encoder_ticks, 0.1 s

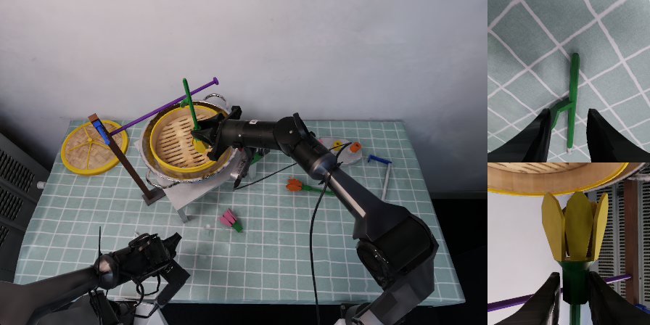R joints 33 104 -90 70 38 100, 377 91 308, 32 89 -33, -94 35 1, 19. L joints -50 75 -28 17 51 68, 140 207 64, 16 19 -97, -77 64 0, 26. Camera -17 -15 849, 50 1 -87, 1 -100 0
2425,3230,1026,2848,2478,3183,19,1484,2896,1732,2240,2626,2821,26

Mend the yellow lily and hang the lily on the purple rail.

2443,3302,926,2799,2434,3259,0,1484,2896,1732,2240,2626,2821,27
